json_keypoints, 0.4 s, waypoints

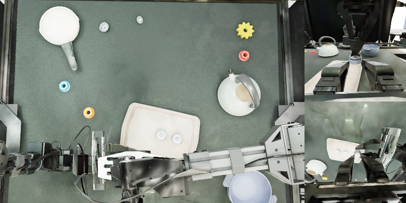R -55 36 131, 1 -2 -100, 0 100 -2, 18. L -55 40 96, 1 -100 8, -100 -1 0, 24. Camera 7 17 856, 11 -3 -99, 0 -100 3
{"right": {"points": [-56.7, 38.2, 250.7, -55.4, 16.9, 131.1, -55.4, 54.8, 130.4]}, "left": {"points": [-55.8, 159.7, 85.6, -77.1, 40.0, 95.8, -33.0, 40.3, 95.8]}}

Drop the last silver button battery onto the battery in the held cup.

{"right": {"points": [-56.5, 38.8, 254.1, -55.4, 11.4, 134.5, -55.5, 62.4, 133.7]}, "left": {"points": [-55.5, 159.8, 85.5, -72.5, 40.1, 95.7, -37.2, 40.3, 95.7]}}
